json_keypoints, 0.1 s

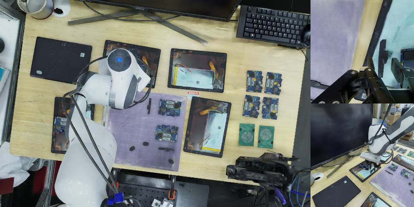R 607 109 34, -5 -1 -100, 97 22 -5, 33. Camera 522 1 1103, -1 0 -100, 13 -99 0
{"arm": {"points": [613.4, 110.3, 154.0, 581.4, 103.5, 35.5, 633.1, 115.0, 32.8]}}

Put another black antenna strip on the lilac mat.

{"arm": {"points": [616.2, 111.4, 147.7, 585.5, 104.7, 28.9, 637.1, 115.9, 26.7]}}
